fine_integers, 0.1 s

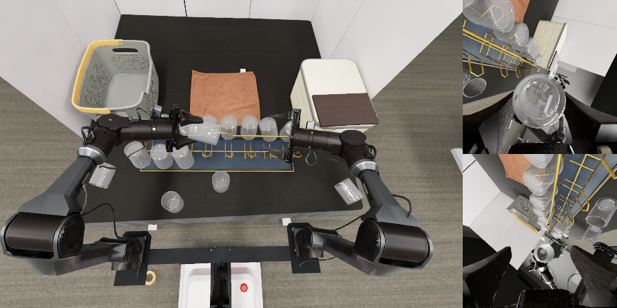R 314 -166 284, 40 82 -40, -80 11 -59, 97. L 321 67 304, 20 -90 -38, 36 -29 88, 66. Camera 0 0 850, 40 -6 -92, -5 -100 4
31384,-16576,28430,-15629,12274,2717,9699,32127,6663,30370,18994,4993,-472,6599

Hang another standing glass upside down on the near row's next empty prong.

30531,-19591,26930,-15444,13872,2622,9772,32079,6748,29456,19887,3787,114,5502
